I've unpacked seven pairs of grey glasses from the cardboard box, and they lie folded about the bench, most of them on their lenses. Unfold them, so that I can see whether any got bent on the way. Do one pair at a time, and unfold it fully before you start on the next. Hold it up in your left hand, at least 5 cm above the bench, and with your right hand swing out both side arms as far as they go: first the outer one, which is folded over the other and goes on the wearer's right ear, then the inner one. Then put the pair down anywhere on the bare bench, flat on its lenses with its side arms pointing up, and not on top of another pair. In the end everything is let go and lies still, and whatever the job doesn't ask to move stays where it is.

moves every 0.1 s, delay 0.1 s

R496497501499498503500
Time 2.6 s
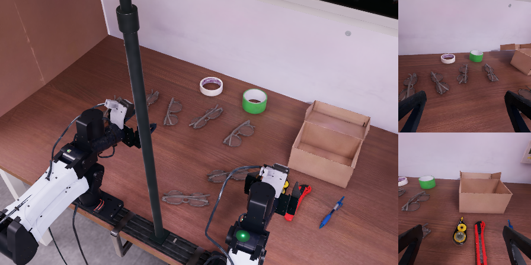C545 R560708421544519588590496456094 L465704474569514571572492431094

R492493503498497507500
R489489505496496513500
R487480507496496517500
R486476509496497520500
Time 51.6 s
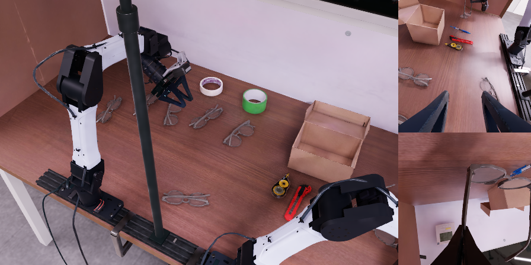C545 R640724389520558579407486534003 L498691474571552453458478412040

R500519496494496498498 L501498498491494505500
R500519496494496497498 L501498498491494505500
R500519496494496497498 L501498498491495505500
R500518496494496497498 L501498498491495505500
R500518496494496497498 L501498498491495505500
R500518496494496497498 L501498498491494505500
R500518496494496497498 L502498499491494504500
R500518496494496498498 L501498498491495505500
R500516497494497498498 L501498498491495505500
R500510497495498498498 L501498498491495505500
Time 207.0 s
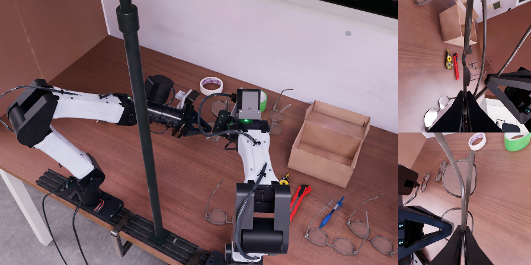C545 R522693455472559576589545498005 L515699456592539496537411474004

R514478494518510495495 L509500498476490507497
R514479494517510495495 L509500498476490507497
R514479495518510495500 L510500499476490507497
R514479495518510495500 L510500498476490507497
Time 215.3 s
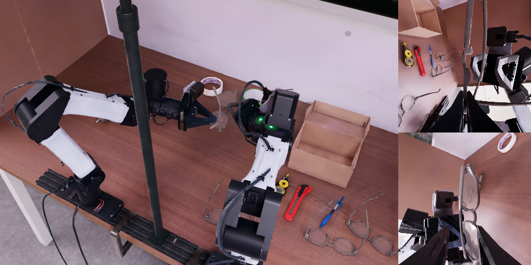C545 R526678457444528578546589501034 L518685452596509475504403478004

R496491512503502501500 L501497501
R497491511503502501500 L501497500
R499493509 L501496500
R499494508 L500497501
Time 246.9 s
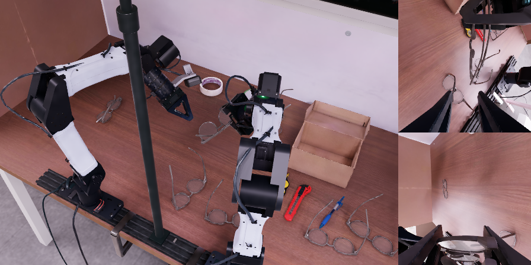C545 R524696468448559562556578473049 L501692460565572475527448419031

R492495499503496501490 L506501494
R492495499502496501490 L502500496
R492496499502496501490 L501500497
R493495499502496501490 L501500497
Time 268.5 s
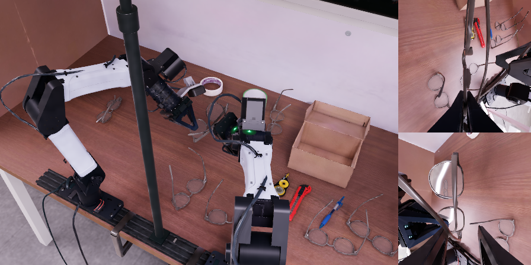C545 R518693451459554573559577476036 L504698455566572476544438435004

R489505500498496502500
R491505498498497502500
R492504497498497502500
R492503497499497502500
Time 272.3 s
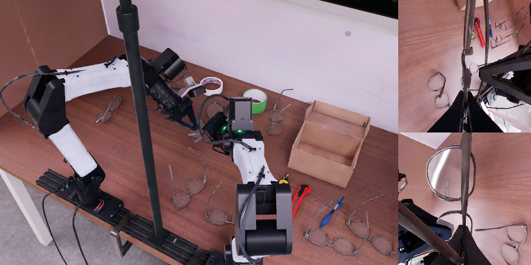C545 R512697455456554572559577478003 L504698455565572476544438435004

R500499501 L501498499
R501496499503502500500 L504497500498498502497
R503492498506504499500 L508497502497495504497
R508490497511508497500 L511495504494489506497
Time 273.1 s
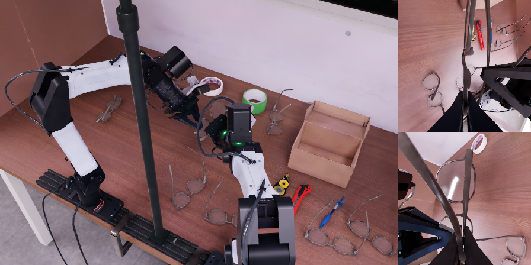C545 R517695456471543585560578481005 L509697455563574476555436446004

R513487498516513493500 L512499515487474513497
R514486498517513492495 L512500517487473513497
R514486498517513492495 L512501520488471514497
R514489499515512490500 L511502522487470515497
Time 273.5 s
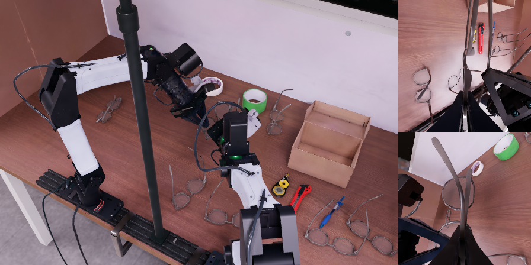C545 R522693457487531594559579482005 L513695456559577476566436460004

R514491500514513488500 L511503524485467515497
R515490501514513487500 L511504526484465515497
R514491501514513486496 L511505528484463516497
R512492501512512487496 L509507529486464516497
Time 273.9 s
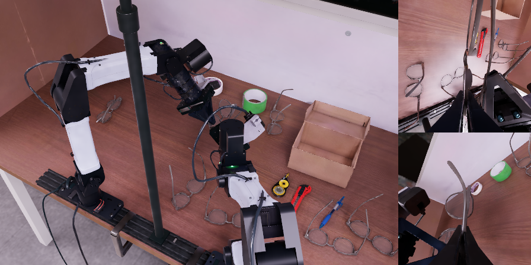C545 R528690458506515599560579484004 L517694457555580475578440480004

R508495500509510489497 L508507528489468514497
R501499500505505491498 L505507526496477511497
R497501500503501492498 L503508524500483509497
R493502499501498494522 L498506522502488506497
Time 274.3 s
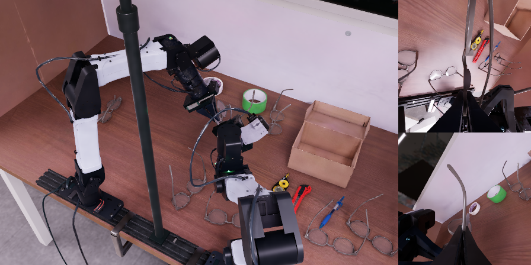C545 R534688459520505598562577483003 L520694460553581474584447507004

R491502499500496496522 L493505521504491504497
R492502499499496498514 L493503518504493503497
R499503498 L496500511503496502497
R499501494499500498500 L500501507503497502497
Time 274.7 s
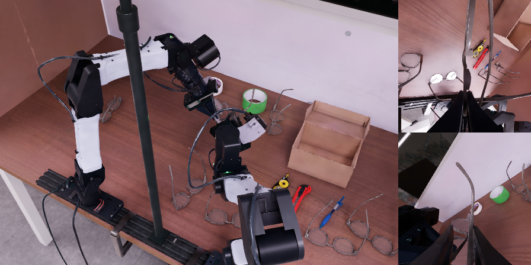C545 R531687459517504599564575486024 L519696463551583479586450511004

R499500489 L503502507503497503497
R498499481500500499500 L501496508504498500497
R496500474501499502500 L499489509504500497497
R495500481503495507500 L493481509506505493497
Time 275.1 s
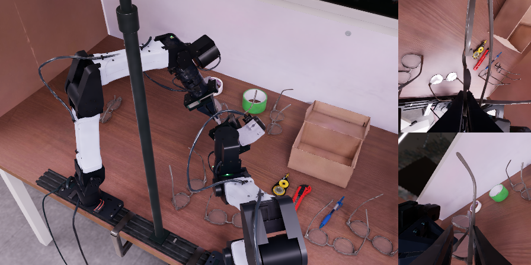C545 R529687455514504599565575488024 L519696464551584480586450511004

R496503491503492511500 L488473510508509489497
R495513501500489515500 L484469509510513485497
R494517506498487517500 L482466504511517483497
R494519507498485518510 L483469501512519481497
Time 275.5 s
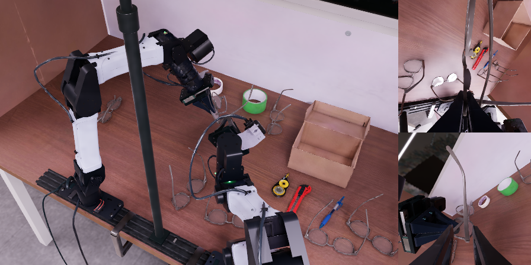C545 R527686454505502600557582496024 L516690468558579480581441501004

R493520506497485519510 L485475499512520481497
R494518503497485519505 L487482497512520482497
R495516501497485519500 L489484495512521481497
R496510499498485519500 L491488492512521481497
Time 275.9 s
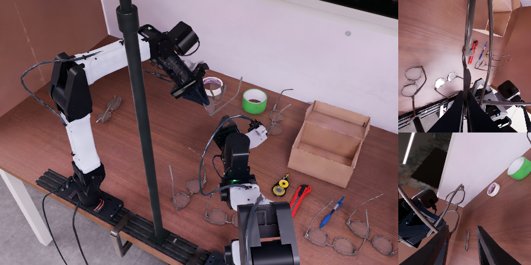C545 R526690457491501600541591503034 L512686468566571476569429482004

R496507498498484520500 L492490490512521480497
R496493498502483519500 L495494487511520481497
R496485499503484518500 L496496486510518482497
R496484499503486514500 L497495488509515485497
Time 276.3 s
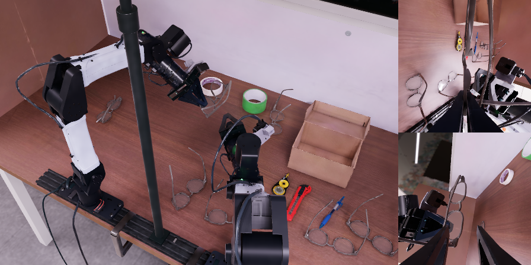C545 R526687457476495597524597511034 L511686466573561469551422465004

R495482503502489512500 L496495489508512487497
R496479507503491510500 L497495491507510487497
R498477509503493508500 L497496491506508489497
R501482508502495507500 L497495492505507491497
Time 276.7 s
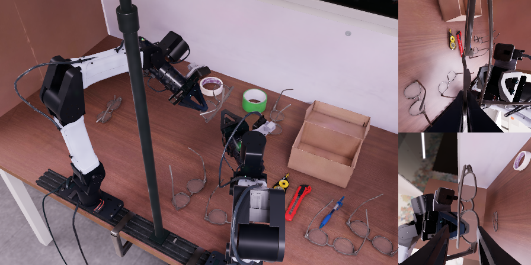C545 R523683458466491594512598514034 L512688463575555464539419456004

R502488507501498505500 L496493495504505494497
R502493508501500503500 L496492496503503495497
R502495509500501502500 L496492498503502496497
R501496509 L496493498502501496497
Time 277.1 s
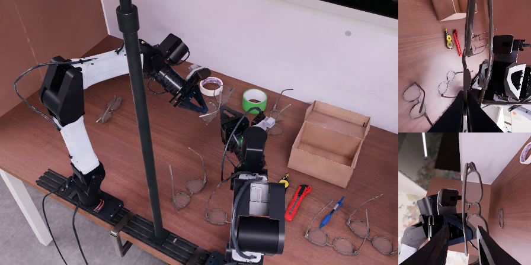C545 R522683460464490593508599513034 L512688462576554462535418454004

R500496509500502502500 L496493499503501497497
R500495507 L496493499502500497497
R502493506501503501500 L496493499503500497497
R505491505502503501500 L496493499502500497497
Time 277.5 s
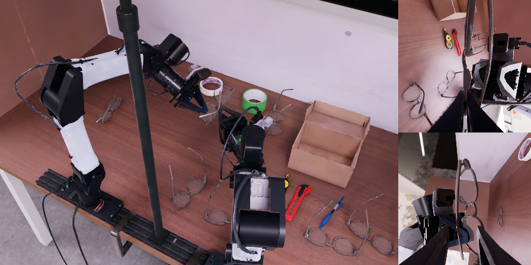C545 R520684461462492592507599512034 L512688462576553462534418454004

R505492505502503501500 L496493499502500497497
R505493504502503501500 L496493499502500497497
R505492504502503501500 L496493499502500497497
R505492504502503501500 L496493499502500497497
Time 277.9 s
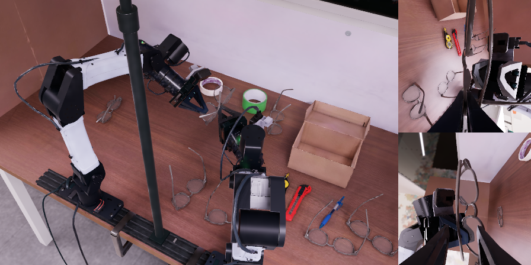C545 R520684461462492592507599512034 L512688462576553462534418454004

R505492504502503501500 L496493499502500497497
R505492504502503501500 L497493499502500498497
R505492504502503501500 L499496500
R505493504502503501500 L499499500
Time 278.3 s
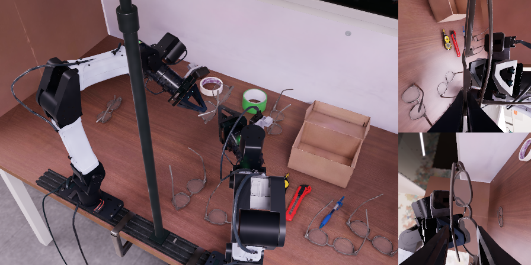C545 R520684461462491592507599512034 L511686461577552463532418452004

R505493504502503501500
R505494503
R504494503
R504494503
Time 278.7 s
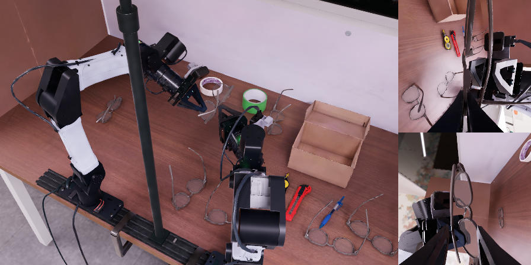C545 R521684462463491592507599513034 L511686462577552463532418452004

R504494503
R504494503
R504494503
R503496502
R503498501
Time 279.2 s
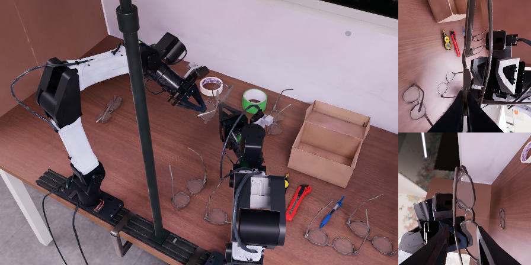C545 R521683462464490593507599513034 L511686462577552463532418452004

R502499501
R502499501
R502499501
R502499501
R502498501
R502498501
R502498501
R502499501
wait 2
R501499502500499498500
R501498505500497496500 L500500500
R499497508501494495500
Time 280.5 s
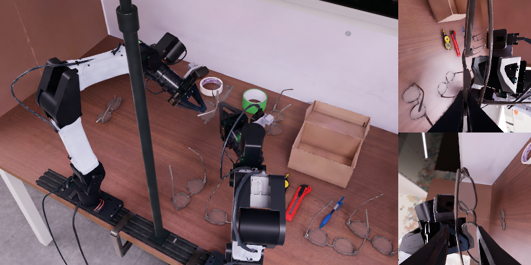C545 R521681463464489593507599514034 L511686462577552463532418452004

R497498510501492494500
R496499509501491494500
R494497507501491494500
R494498504501492495500
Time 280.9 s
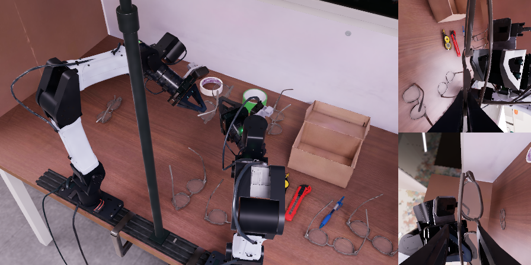C545 R520680467458490590510598516034 L511686461577552463532418452004

R495499503501493496500
R498501501500496498466
R499501500500498499466
R500500499500499499489
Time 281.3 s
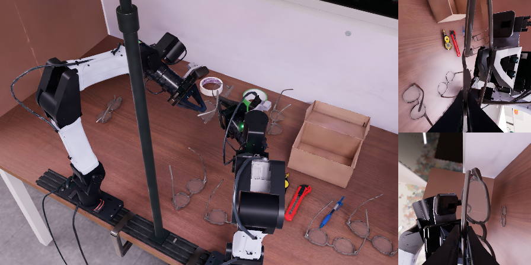C545 R519679468453490588511598517003 L510686461577552463532418452004

hold
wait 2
R499496496499498500498 L499502501503502499497
R498491493498496501498 L497504502506503498497
R496488489495495504498 L493508504512507495497
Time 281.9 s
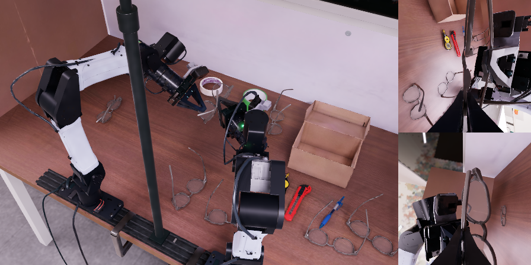C545 R519679468453491588510598516003 L510686462577552463531419451004

R493487486493493506498 L488513505516509494497
R490487485492492507498 L486515507520511492497
R490486484492491507498 L486515508522511492497
R489486484492491508498 L487515509522512492497
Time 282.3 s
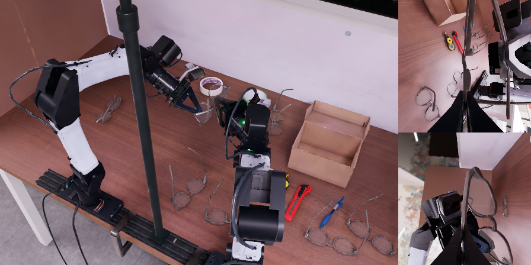C545 R517677465449497586504600506003 L507689462577552464522425438004

R489486483492491508498 L487514510523512491497
R489487483492490508498 L487515511523512491497
R488488482491490508498 L487515510523512491497
R488490483491490508498 L488513511523512491497
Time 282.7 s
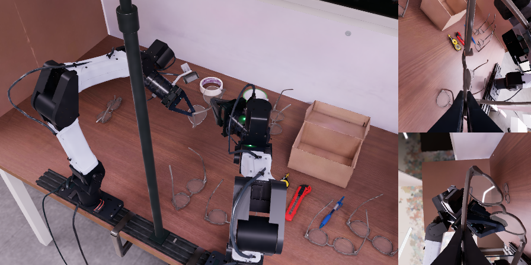C545 R514675462442502582497600495003 L503693464577553466508439421004

R488491483491490509498 L488513511523512492497
R488494484490490509498 L489512511522512492497
R488495485490490508498 L490512510520511492497
R491497487492492507498 L492510508516509494497
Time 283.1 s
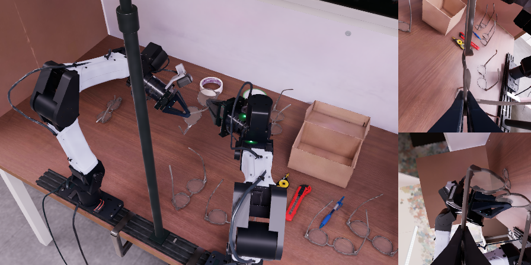C545 R510673458435506575490598483003 L498697467578554469491460409004

R491498488493493506498 L493509506514508495497
R492498488493493506498 L494508506513507495497
R493499490494494505498 L496506504510506496497
R494499491495496504498 L497505504508505496497
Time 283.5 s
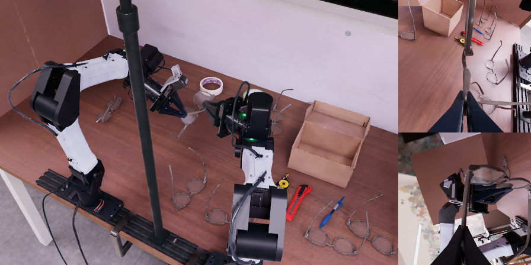C545 R508673456431508572487596477003 L496698468579554470484471406004

R494498491494496504498 L497505505509505496497
R497499494496498503498 L498504503506504498497
R499499496499500503498 L500502503504502499497
R500499496 L500502504504501499497
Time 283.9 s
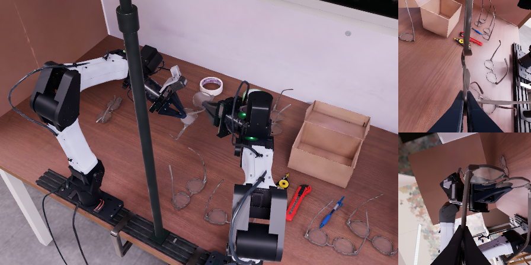C545 R508673456430509571487596476003 L496699468579553469483471406004

R499500496499500503498 L500502504504501499497
R499500496498500503498 L499503503504501500497
R499501496498500503498 L499503503504501500497
R499501496498500503498 L499504503504501500497
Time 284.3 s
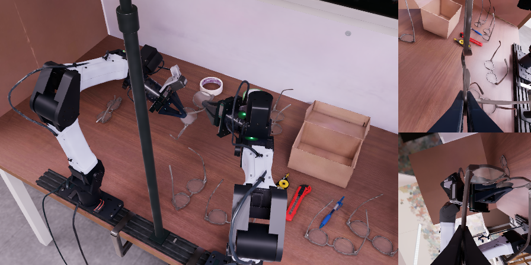C545 R508673456430508571487596476003 L496698468579553469483471406004

R499501496498500503498 L499504503504502500497
R499501496498500503498 L499504503504502500497
R499501496498500503498 L499504503504501500497
R499501496498500503498 L499504503504501500497
R500501496 L499504503504502500497
R500502496 L499504503504502500497
R500502496 L499504503504501500497
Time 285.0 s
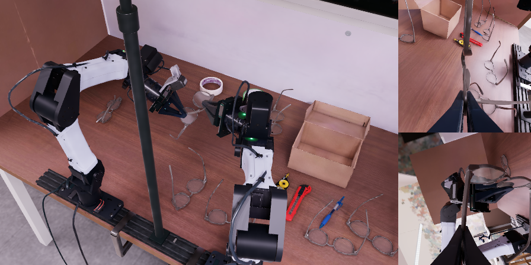C545 R508673456431508572486596476003 L496698468579552469483471406004

R499502496 L499504504504501500497
R500502497 L499504504504501500497
R500502497 L499504504504501500497
R499503498498499501498 L499504503502501501537
R499504499 L499503502500500501537
R499504499 L500503501499499501523
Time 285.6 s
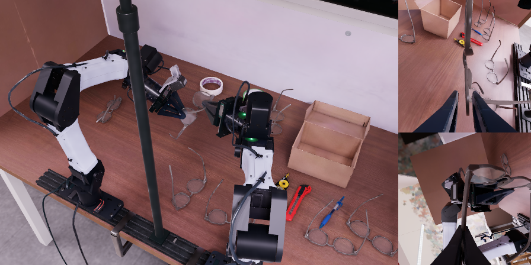C545 R508673456431507572484595474003 L496698469579553470482473405039

R499504499
R499503498 L497502503497499501500
R500502497502499498498 L493503506496499502500
R499501498502499497498 L486498509496499502500
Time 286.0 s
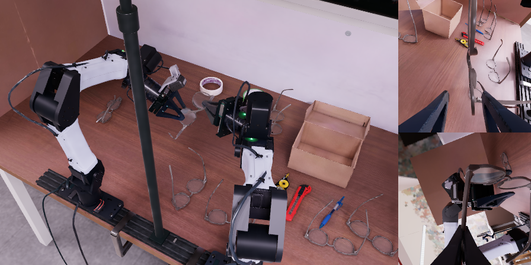C545 R508672456431507572483595473003 L494699469579554471484472405040

R499501499502499497498 L484492512
R496503504499498498498 L478489518500498500500
R492504508496496498498 L472490522502497499500
R493504509496496498498 L479493518502498499500
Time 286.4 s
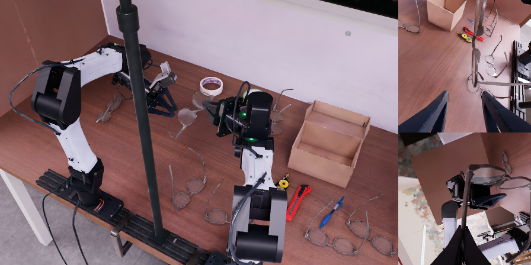C545 R508673456430509571482594471003 L485697473578556472490468406040

R490501515494495499498 L480504517503495501500
R487498518492495500498 L477513516502492503500
R487498519492495500498 L474517512500490505500
R486501520490495500498 L472522511498487506500
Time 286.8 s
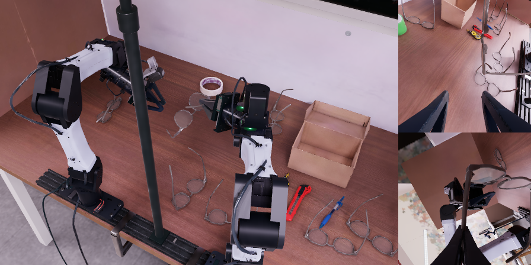C545 R505674461428515567481590460003 L477699479579558481499471404040

R485504521487494500498 L472523512498485506500
R486505519489495500498 L476521510496486506500
R484509519488494500498 L475523509494484506500
R482514519486493500498 L473525511495483506500
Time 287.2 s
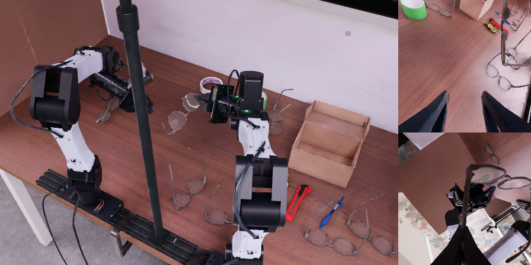C545 R501676466425525561481581444003 L468706484578563494514474404040

R485511516490494500498 L479519507494486504500
R484516514488494500498 L479519507494486504500
R482519512485493500498 L477520509496484504500
R479526514482492500498 L472523510496482505500
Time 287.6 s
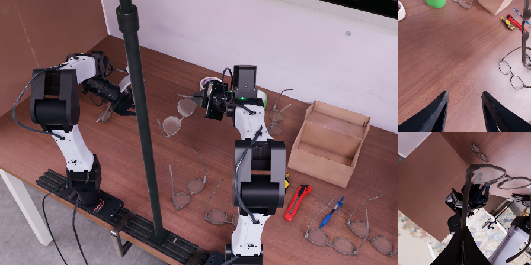C545 R497682471422535553482568429003 L460712488575566507530476408040

R478532513481492500498 L471523509495481505500
R478534511481493500498 L471522509495481504536
R478533510481493500498 L470522509495481504536
R478534508481493500498 L469521508496480503517
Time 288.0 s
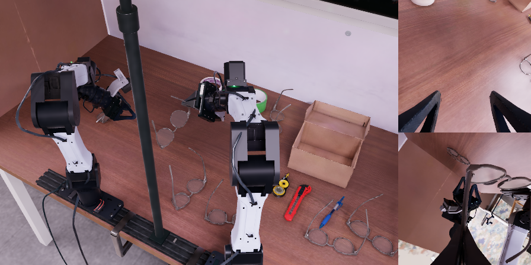C545 R491694474420546538486547413003 L450719493568570522548479415076

R479534507481493500498 L469521508497480503500
R478535505480493500498 L466520508497479503500
R477534504480493500498 L464520508497479503500
R476531504481493500498 L462520507497478503500
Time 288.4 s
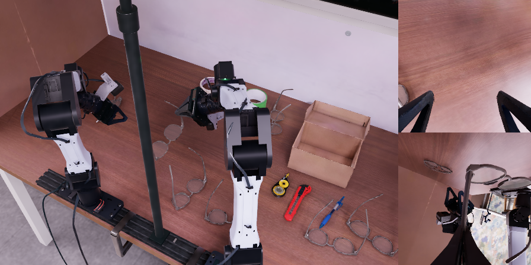C545 R487704475420554524489527404003 L439724498560572536563485424076

R476529503482493500498 L462519506498478503500
R481521502488494501498 L473515502497483502500
R481520502489495501498 L473514501497482501500
R481520501487495501498 L468515503498481502500
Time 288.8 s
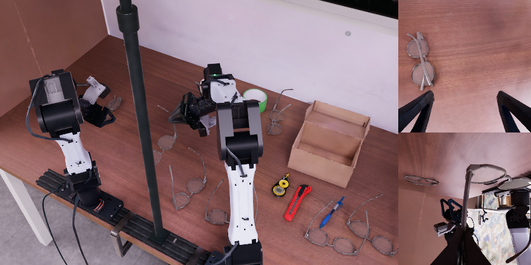C545 R481712475420559510493507401003 L427728501547573549578491438076

R482518500490495501498 L474514501498483501500
R482524499489494501498 L473517500497483500500
R482526499488494500498 L471521501497482500500
R484524500490495501498 L475520500496483499500
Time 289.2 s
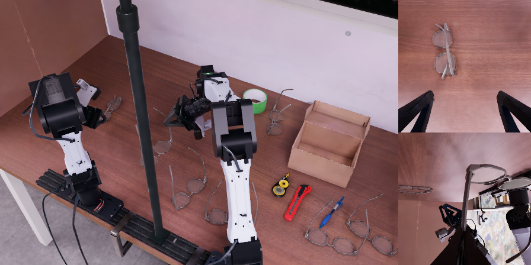C545 R477717476421561501495495400003 L416731504535573559587498451076

R487528497493496501498 L487521501495488497500
R491527495495496501498 L496520503495492497500
R493527493495497501498 L499518505495494496500
R494529493495497501498 L502517503495495496500
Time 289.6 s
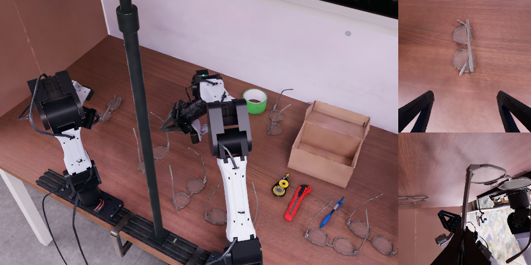C545 R475723477421562496496488401003 L410734507526572564592501461076

R494528491495497501498 L504515502495496496500
R494528491496496501498 L506514503496497496500
R494527492497496501498 L508514503496498496500
R494525492497496502498 L510514502496498496500
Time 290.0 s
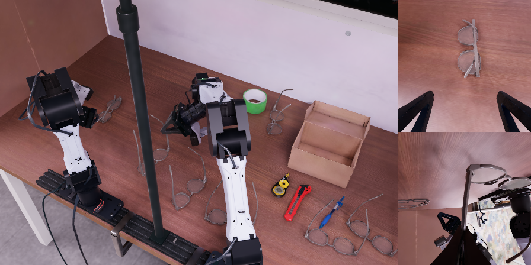C545 R475726477421562496495488401003 L409735509524572565593502463076

R496519494499496501498 L509509502497498496500
R498513495500497501498 L507505501498499496500
R498511495500497501498 L506505500497499496500
R498512493498497501498 L506506499497499496500
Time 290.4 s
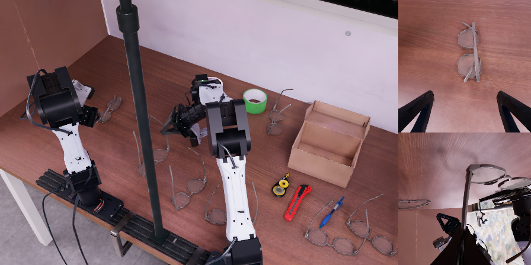C545 R475728478421561498495490401003 L410735510524571566593502463076

R498511493498497501498 L506506499497499496500
R498511493498497501498 L505505499497499496500
R498511493498497501498 L506506499497499496500
R498511493498497501498 L506506500497499496500
R498511493498497501498 L506506499497499496500
R498510493498497501498 L506506499497499496500
R498509494498497500498 L505506499497499496500
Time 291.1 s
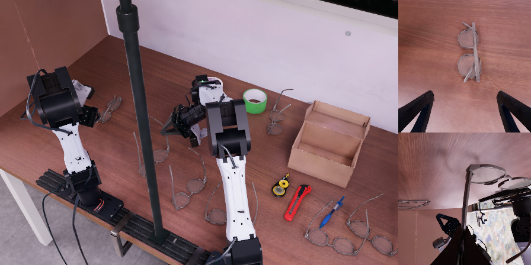C545 R475728478421561497496490401003 L410735510524571566593502463076

R498508495 L506506499497499496500
R498505497 L506506499497499496500
R498504498 L506506499497499496500
R498503498 L506506499497499496500
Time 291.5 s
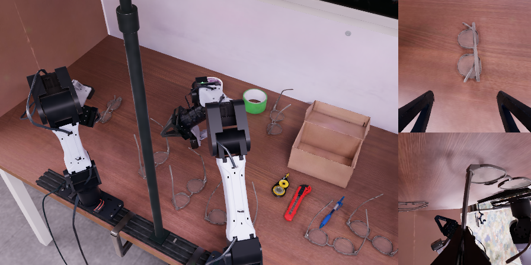C545 R475730477421561496497490401003 L410735510524571566593502464076

R498503498 L506506499497499496500
R498503498 L505506499497499497500
R498503498 L503504499498500498500
R498503498 L502503499
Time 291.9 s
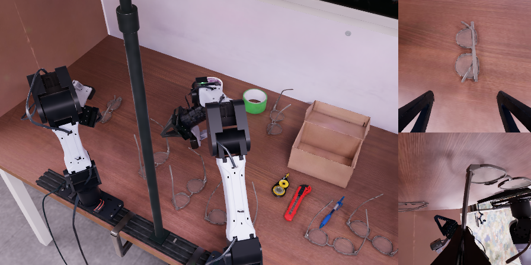C545 R475730477421561496497490401003 L411736510525571565593499464076

R498503498 L501502500
R498503498 L501502500
R498503498 L501502500
R498502499
R498501499
